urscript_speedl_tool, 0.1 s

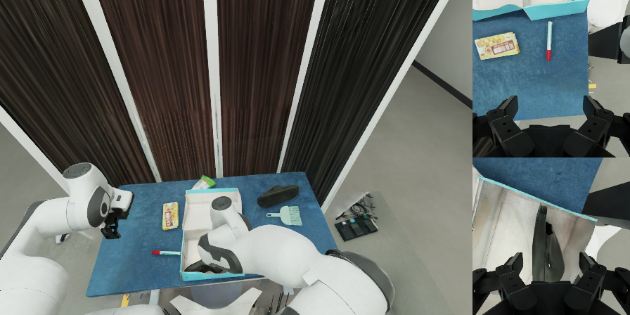R -27 972 360, 4 99 -10, 43 -11 -90, 75. L -422 800 389, 0 100 1, 1 1 -100, 85. Camera 1127, 1 73 68, 100 -1 0

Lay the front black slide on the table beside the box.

speedl(in_tool([0.000, -0.001, 0.008, 0.00, 0.00, 0.00]), a=5) # right
rq_move(31) # right
speedl(in_tool([0.000, 0.000, 0.000, 0.00, 0.00, 0.00]), a=5) # left
rq_move(0) # left
